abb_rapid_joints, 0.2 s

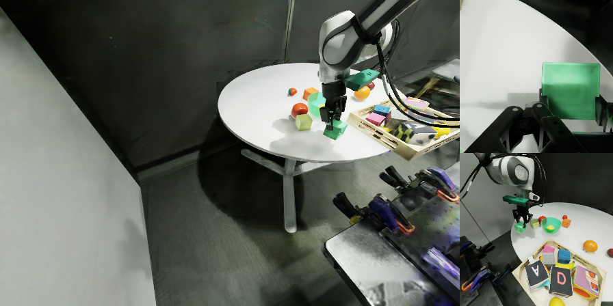R joints -14 27 12 -120 -10 127 -8, 491 -28 98, -32 -4 -95, -24 97 4, 48. Camera 130 531 549, 66 -24 -71, -42 -90 -8
MoveAbsJ [-14.0,26.7,12.0,-120.2,-10.5,127.1,-8.3], vmax, fine, tool0;
g_MoveTo 48.5;

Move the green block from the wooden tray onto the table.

MoveAbsJ [-12.4,32.1,10.6,-116.7,-13.1,129.8,-4.9], vmax, fine, tool0;
g_MoveTo 8.7;
